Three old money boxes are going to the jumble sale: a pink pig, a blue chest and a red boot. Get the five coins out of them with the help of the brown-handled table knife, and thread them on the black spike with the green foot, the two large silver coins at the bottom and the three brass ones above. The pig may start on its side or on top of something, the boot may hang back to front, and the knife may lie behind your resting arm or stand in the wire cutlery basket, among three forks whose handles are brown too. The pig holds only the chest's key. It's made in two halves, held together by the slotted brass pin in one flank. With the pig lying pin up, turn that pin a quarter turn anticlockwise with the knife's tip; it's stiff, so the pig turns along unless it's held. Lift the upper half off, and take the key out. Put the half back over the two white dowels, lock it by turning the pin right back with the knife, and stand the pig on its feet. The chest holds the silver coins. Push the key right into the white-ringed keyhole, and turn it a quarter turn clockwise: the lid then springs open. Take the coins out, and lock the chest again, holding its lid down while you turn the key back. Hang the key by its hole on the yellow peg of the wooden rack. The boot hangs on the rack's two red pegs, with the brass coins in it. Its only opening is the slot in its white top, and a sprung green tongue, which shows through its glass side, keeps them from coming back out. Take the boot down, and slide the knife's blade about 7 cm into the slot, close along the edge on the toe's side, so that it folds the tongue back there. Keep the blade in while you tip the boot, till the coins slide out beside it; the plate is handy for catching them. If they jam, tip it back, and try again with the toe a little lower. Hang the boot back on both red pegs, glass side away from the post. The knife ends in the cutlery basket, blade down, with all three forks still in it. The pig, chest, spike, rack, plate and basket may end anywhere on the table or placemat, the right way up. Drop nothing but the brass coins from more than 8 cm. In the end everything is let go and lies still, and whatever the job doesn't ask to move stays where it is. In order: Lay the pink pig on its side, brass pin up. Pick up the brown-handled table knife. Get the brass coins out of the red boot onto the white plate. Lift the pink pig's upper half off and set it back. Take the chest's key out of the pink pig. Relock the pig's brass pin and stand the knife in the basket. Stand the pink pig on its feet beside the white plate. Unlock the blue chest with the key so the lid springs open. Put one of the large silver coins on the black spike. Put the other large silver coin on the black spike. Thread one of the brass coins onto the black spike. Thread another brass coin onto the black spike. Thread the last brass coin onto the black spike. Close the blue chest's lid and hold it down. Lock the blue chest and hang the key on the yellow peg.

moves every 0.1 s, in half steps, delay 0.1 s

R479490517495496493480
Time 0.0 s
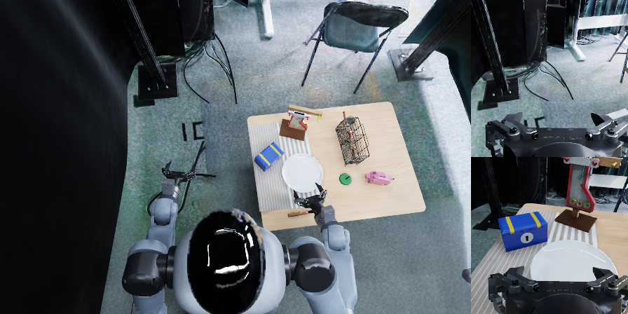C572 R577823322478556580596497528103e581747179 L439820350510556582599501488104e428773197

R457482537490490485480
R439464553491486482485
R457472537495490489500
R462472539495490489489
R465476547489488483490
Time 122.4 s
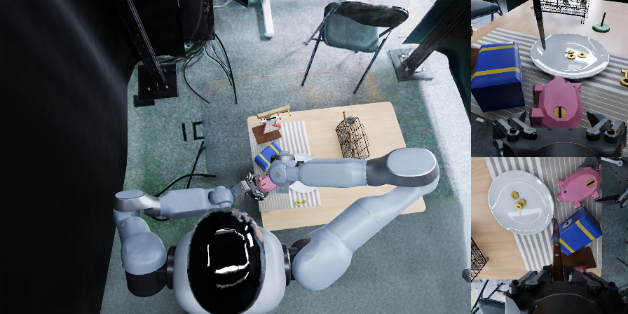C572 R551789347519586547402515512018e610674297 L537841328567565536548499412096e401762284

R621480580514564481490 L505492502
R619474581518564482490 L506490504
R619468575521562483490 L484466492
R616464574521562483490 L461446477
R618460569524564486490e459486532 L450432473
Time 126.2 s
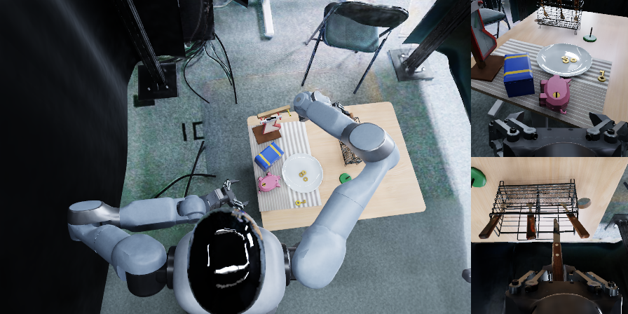C572 R626787387580559512487498599018e593685314 L512816315567564537548500412099e374744271

R521550504
R518546501
R514536503
R511530506
R512528502
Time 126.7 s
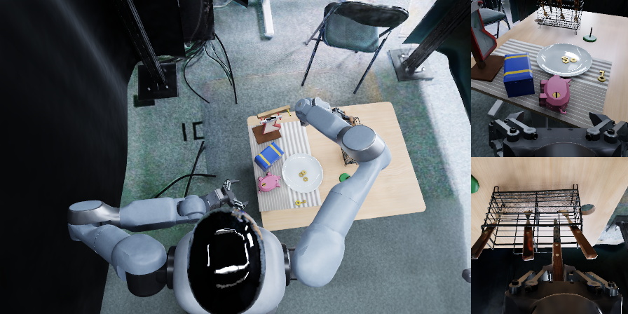C572 R630797388580558512487497599018e592692316 L512816315567564537548500412099e374744271

R508522503
R505512502
R503510503
R503510503
R505514502
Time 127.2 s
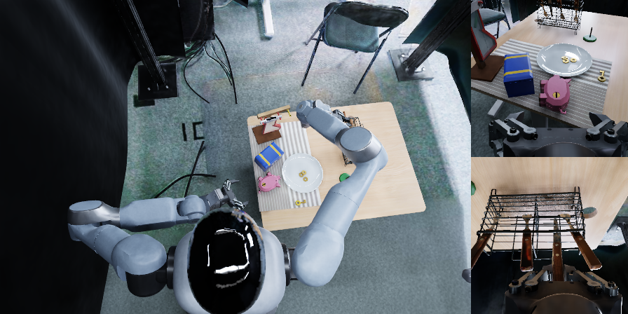C572 R632801388580558512487497599018e592696316 L512816314567564537548500412099e374744271

R503514503
R503512503
R502506504
R501502502
hold
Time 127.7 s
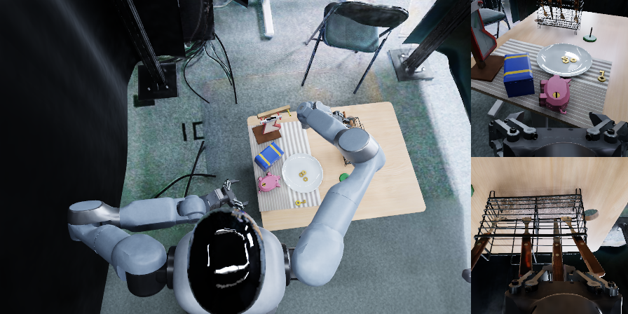C572 R633804388580558512488498599018e592698316 L512816314567564537548500412099e374744271

hold
hold
R498500501502500499515
R498500501500500500515
R498500501500500500513
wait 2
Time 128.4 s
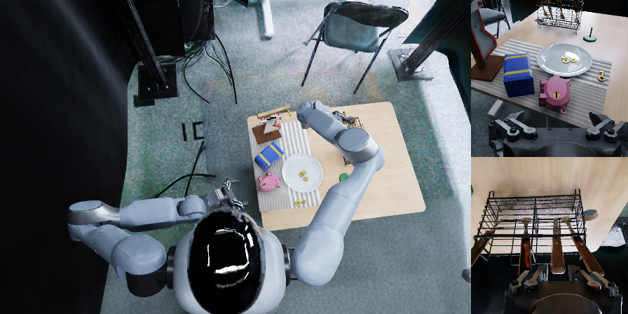C572 R632804388580558512487497599031e592698316 L512816314567564537548500412099e374744271

hold
hold
R475472497
R450442494
R417450486492496512510
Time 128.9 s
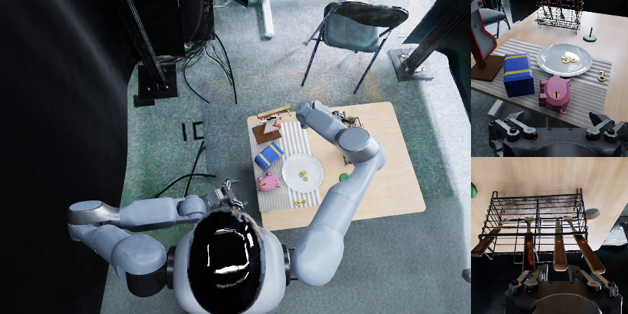C572 R630800387581558511488497599031e592696316 L512816314567564537548500412099e374744271

R398480468485494526510
R387508451476494538515
R380524443471494546510
R382534438472496552520
R388536435473498556516
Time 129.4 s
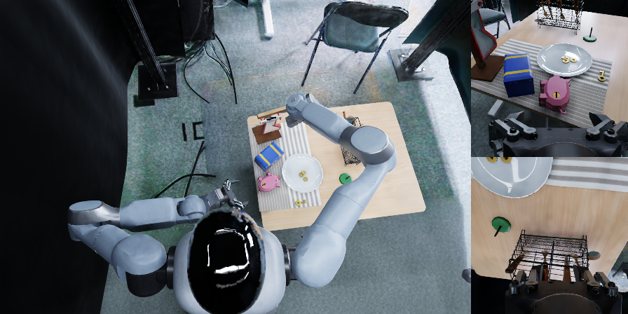C572 R602800377560580501483511598050e597689313 L512816314567564537548500412099e374744271

R398538434476500559516
R403540431480504562508e547514462
R413540429484510562521e552520453
R421538433488512561518
R424542429492518561520
